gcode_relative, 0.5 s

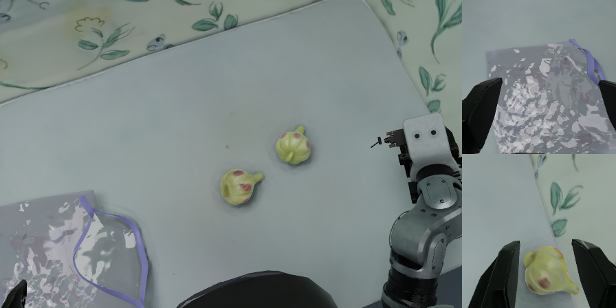R 238 -358 107, 73 -46 -50, -25 -87 44, 41. L 217 290 176, 75 -28 -60, -32 -95 5, 82. Camera 109 9 713, 30 -11 -95, -33 -94 0

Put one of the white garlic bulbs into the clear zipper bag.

T1 G91 G1 X3.4 Y-2.2 Z0.3 A4.4 B0.7 C-10.9 S52.3
